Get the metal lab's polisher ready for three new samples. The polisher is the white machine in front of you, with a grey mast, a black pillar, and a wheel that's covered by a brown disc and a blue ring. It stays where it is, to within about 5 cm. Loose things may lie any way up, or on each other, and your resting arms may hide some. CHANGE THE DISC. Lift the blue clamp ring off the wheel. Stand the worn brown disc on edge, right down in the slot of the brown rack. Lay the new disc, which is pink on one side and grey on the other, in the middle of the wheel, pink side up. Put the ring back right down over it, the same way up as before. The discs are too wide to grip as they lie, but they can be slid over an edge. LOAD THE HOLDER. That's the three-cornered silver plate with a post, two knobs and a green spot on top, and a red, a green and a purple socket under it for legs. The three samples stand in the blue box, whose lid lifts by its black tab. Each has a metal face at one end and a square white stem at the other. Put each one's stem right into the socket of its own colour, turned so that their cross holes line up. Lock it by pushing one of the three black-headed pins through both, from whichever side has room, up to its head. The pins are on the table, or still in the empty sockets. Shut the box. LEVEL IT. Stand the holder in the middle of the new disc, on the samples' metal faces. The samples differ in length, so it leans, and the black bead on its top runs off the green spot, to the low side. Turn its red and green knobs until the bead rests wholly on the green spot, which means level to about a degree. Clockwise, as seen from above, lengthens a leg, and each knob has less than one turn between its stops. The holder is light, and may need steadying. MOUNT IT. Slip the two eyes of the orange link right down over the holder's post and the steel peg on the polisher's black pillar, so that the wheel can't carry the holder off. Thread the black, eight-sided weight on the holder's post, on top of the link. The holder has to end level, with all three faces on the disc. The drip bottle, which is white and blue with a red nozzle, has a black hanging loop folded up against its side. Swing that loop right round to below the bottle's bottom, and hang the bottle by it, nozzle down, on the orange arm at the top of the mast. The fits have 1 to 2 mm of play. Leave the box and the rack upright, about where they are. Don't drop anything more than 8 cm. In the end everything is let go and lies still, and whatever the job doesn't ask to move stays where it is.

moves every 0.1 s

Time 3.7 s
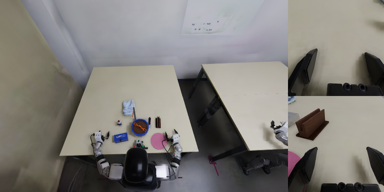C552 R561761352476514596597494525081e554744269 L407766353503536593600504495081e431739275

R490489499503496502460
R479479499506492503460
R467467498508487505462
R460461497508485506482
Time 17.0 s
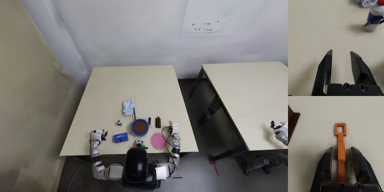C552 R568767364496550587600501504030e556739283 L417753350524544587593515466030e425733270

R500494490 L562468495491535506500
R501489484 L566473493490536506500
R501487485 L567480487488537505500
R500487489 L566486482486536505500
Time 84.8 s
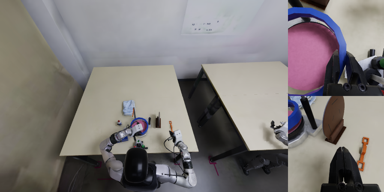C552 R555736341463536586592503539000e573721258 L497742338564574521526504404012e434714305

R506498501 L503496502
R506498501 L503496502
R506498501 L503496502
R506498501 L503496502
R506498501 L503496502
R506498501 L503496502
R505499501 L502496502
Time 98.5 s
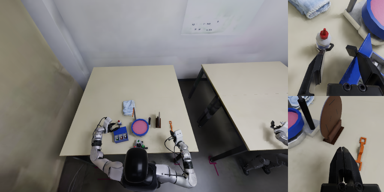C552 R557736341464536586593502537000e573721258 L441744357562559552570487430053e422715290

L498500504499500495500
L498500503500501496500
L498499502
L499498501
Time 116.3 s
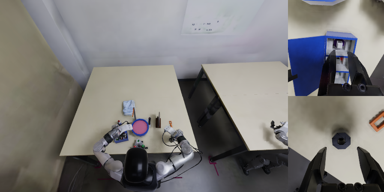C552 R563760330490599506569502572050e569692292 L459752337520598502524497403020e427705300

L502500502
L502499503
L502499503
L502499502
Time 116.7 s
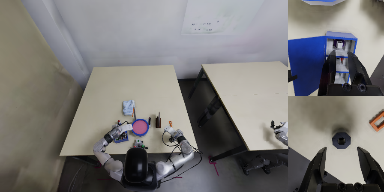C552 R563760330490599506569502572050e569692291 L459752337520598502524497403020e428705300

L502499502
L501498502
L501498503
L501498503
L501499503
L501498503
L502498503
L502498502
L501498503
L501498503
L501498503
L501498503
L501498503
L501498502
L501498502
L501499502
L501499502
L501499502
L501499502
L502504502500500506500
L502509501499501512500
L500513501499500514500
L498513501499500511500
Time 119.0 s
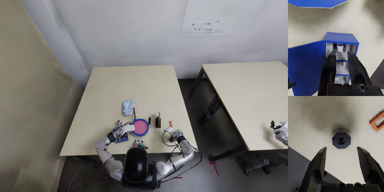C552 R563760330490599506569502572050e569692291 L460755337510600500524498403020e431705303

L498510501500500507500
L499507503501500504500
L499506503
L499506503
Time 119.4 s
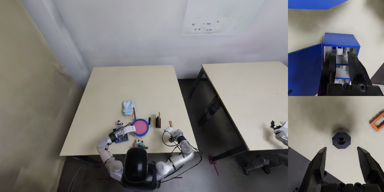C552 R563760330490599506569502572050e569692291 L460758336506600499523498403020e432707304

L499508502
L500508503
L501506503
L500503503
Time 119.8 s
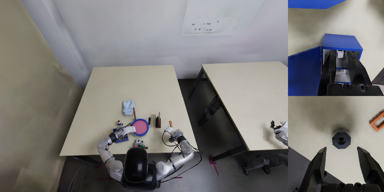C552 R563760330490599506569502572050e569692291 L460760336505600499524498403020e432708304

L500501502
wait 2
L500500502
L500500502
hold
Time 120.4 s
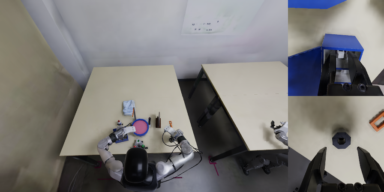C552 R563760330490599506569502572050e569692291 L460761336505600499524498403020e432708304

hold
L500500502501500500479
L500500501501500500479
L500500501500500500489
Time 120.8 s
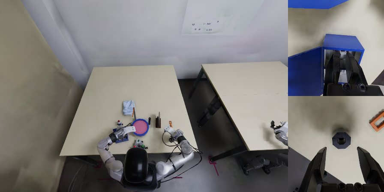C552 R563760330490599506569502572050e569692291 L460761337505600500524499403011e432708304

L500500501500500500489
L500500500500500500489
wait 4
L500498500
L500497501
L500489500
L500480501
L501469500
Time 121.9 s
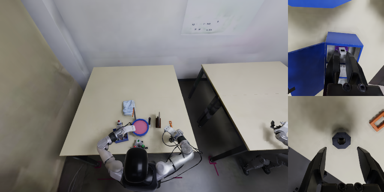C552 R563760330490599506569502572050e569692291 L460756338505600501524500403011e432705305

L503465498499502500490
L513464494497512500490
L524467489494522500490
L532468490495530501490
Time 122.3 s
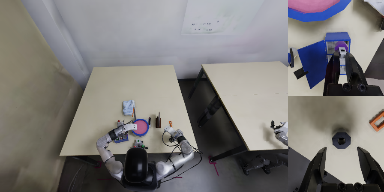C552 R563760330490599506569502572050e569692291 L466743336506600498508498400011e435697306

L534467492496533503490e522470509
L535467500500532503490e527469509
L535469503499531503490
L532479510500527502490
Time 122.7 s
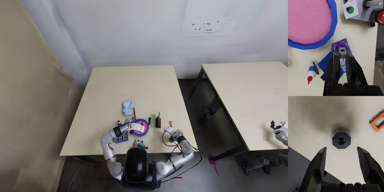C552 R563760330490599506569502572050e569692291 L477733336501600498473498404011e443689309

L529483516502525501490
L521500521501519499490
L515514524500515498490
L506527517498509498490
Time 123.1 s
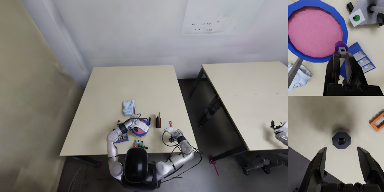C552 R563760330490599506569502572050e569692291 L487733342502600496447498415011e452689313

L500531510499505499490e507509504
L497520504e502501501
L499509500
hold
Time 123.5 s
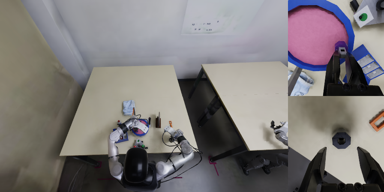C552 R563760330490599506569502572050e569692291 L486741344502600495445497417011e453692314

L501497501
L501497501
L501497501
L501498500
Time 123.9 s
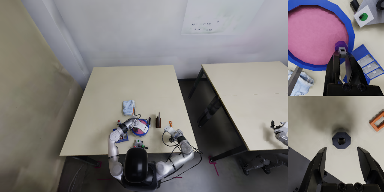C552 R563760330490599506569502572050e569692291 L486740344502600495445497417011e454692314

L501498500
L501498500
L501498500
L501498500
L501498500
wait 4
L500502501499500500490
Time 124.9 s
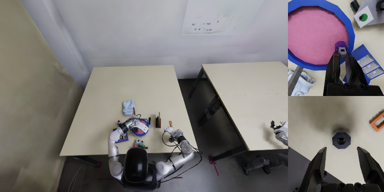C552 R563760330490599506569502572050e569692291 L486740344502600496445497417011e454691314

L501504501498500501490
L501507501
L500509500497499501490
L499509500
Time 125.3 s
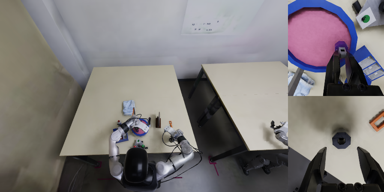C552 R563760330490599506569502572050e569692291 L487741345502600494445496416011e456692314

L499508500e504497500
L498507499e503495499
L498506499
L499505499
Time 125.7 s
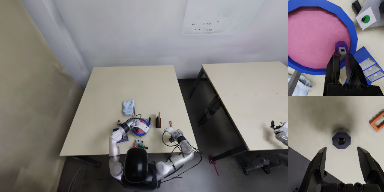C552 R563760330490599506569502572050e569692291 L487743345501600493446495416011e457691314

L499502499
hold
hold
hold
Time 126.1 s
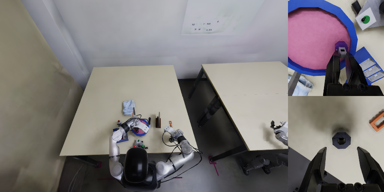C552 R563760330490599506569502572050e569692291 L487743344501600493445495416011e457691314

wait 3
L500501500500500500514
L500500500500500500513
L500500500500500500511
hold
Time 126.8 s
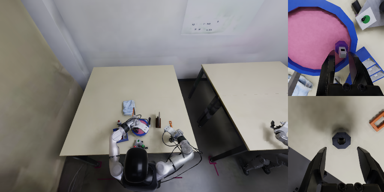C552 R563760330490599506569502572050e569692291 L487743344501600493445495416023e456691314

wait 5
L500496500
L500492500
L509479498500501495500
L517469496501502490500
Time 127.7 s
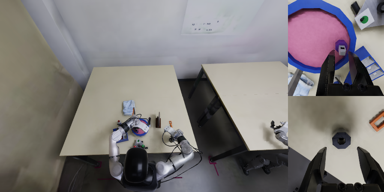C552 R563760330490599506569502572050e569692291 L487741344502600493445495417023e456690314

L536463491502505479500
L550464486502507472500
L559462482502508466500
L561459481503507463500e494494497
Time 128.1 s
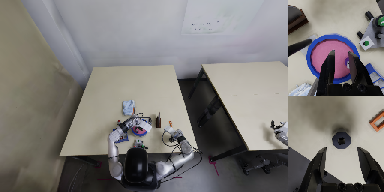C552 R563760330490599506569502572050e569692291 L504727340534594495442517421023e454687312

L557454481504506461500
L555452479503505461500
L547446480503503460500
L540444481502500460500
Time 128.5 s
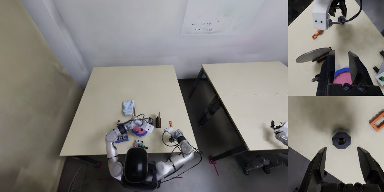C552 R563760330490599506569502572050e569692291 L521711335572569498454546424023e451686311

L528442486502496460500
L521442488501494461500
L508446496500490462500
L500450501499487463500e481520497
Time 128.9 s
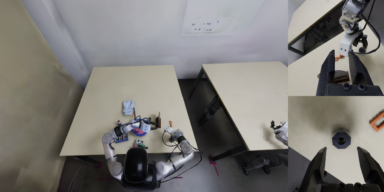C552 R563760330490599506569502572050e569692291 L526694334595531509487561421023e444690310

L488461508497482466500
L480468512496479469500
L470484518494476474500
L466498520492475478500
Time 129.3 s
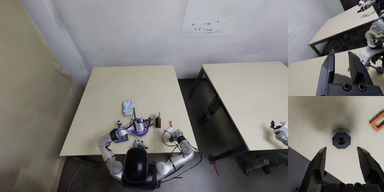C552 R563760330490599506569502572050e569692291 L518687340594500535530553421023e435697307

L462515520489474483500
L460525518487474486500
L461538513484476491500
L463545510483477494500
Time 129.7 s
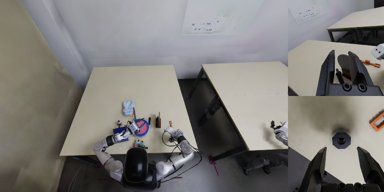C552 R563760330490599506569502572050e569692291 L503698348576497565562533429023e427704300

L466552502481480497500
L469557497479483499500e487519481
L472558491478485500500e489518481
L475557488479486501500
